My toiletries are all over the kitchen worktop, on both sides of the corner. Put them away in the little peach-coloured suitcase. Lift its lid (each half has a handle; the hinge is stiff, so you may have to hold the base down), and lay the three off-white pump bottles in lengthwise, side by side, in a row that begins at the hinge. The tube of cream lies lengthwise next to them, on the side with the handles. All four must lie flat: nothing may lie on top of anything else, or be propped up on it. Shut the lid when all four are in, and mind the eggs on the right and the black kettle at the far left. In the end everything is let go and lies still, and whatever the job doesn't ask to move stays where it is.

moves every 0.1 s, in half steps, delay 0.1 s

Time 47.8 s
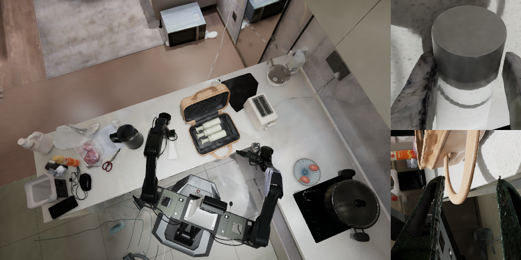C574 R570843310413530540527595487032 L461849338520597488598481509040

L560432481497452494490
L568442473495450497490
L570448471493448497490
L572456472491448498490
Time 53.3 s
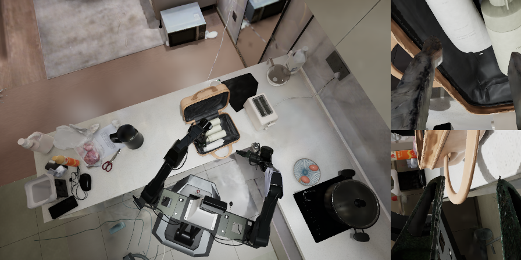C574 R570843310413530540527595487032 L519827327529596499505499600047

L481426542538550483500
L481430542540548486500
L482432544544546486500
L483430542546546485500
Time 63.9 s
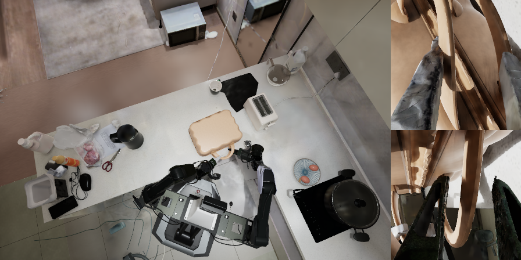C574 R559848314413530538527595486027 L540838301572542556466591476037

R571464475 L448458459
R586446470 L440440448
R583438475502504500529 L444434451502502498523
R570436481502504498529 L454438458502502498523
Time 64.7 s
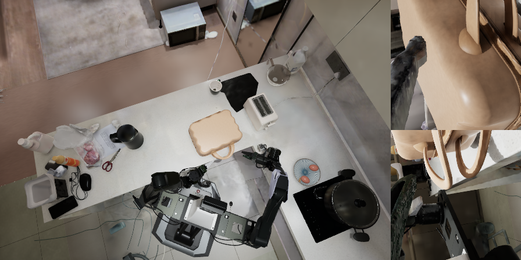C574 R579836305413530538527595486069 L524821289571541557466591477068

R500496502
hold
hold
hold
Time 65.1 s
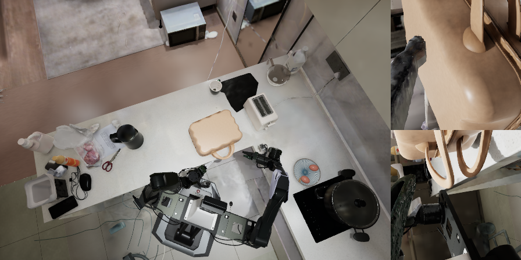C574 R579835305413530538527595485069 L524820288572541557467591476068

hold
hold
hold
hold
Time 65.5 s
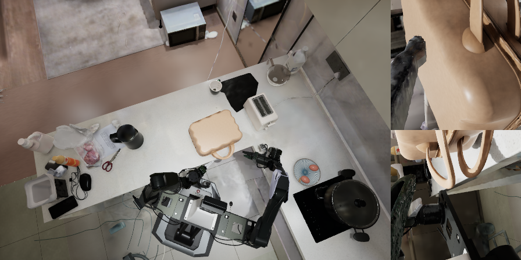C574 R579835305413530538527595486069 L524821288572541556467591476068

hold
hold
hold
hold
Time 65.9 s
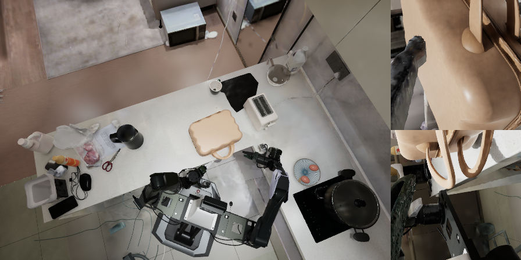C574 R579835305413530538527595486069 L524821288572541556467591476068

hold
hold
hold
hold
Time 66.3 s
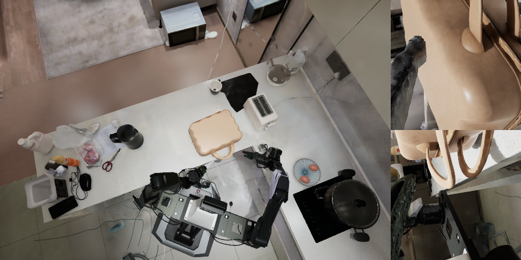C574 R579835305413530538527595486069 L524821288572541556467591476068

done
